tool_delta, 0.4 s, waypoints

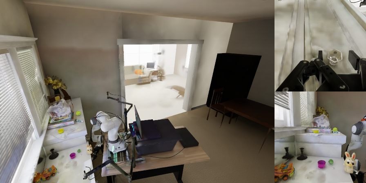R -566 1398 1215, -2 -11 -99, -6 -99 11, 56. Camera 1011, 0 37 93, 100 0 0

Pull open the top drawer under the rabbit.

R497501513504497498501
